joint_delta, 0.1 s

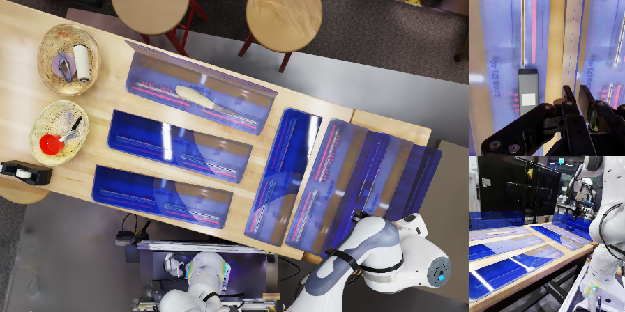R joints -30 17 -34 -104 17 112 -55, 308 -516 136, 4 11 -99, 29 95 12, 13. Camera 650 -110 1101, -16 0 -99, 0 -100 0

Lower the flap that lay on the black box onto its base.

R507493494492490504502499
